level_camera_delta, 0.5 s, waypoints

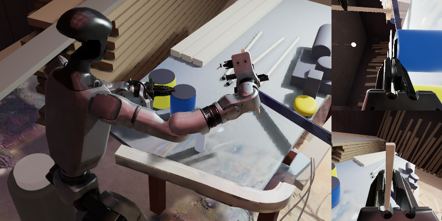R 234 654 971, 12 2 99, 94 -31 -11, 11. L 18 834 1076, 100 0 -1, 0 100 -1, 2. Camera 957, 0 65 76, 100 0 0

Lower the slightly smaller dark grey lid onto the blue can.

R500500500500500500489 L500500500500499500515
